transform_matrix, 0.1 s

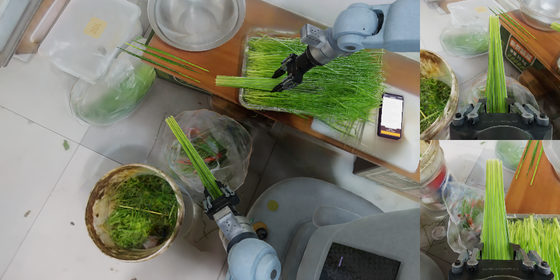R 298 -433 136, 39 28 -88, 35 -93 -14, 43. L 343 -68 155, 51 -42 -75, -55 -83 10, 31. Camera 311 8 1010, 10 -22 -97, -91 -42 0
right matrix: 0.852 0.351 0.390 0.298 0.255 -0.926 0.278 -0.433 0.458 -0.137 -0.878 0.136; gripper: 0.043
left matrix: 0.666 -0.546 0.509 0.343 -0.358 -0.832 -0.424 -0.068 0.655 0.100 -0.749 0.155; gripper: 0.031

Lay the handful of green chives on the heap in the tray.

right matrix: 0.859 0.355 0.370 0.281 0.266 -0.925 0.271 -0.467 0.438 -0.134 -0.889 0.134; gripper: 0.032
left matrix: 0.618 -0.637 0.461 0.339 -0.455 -0.768 -0.451 -0.089 0.641 0.069 -0.764 0.157; gripper: 0.020
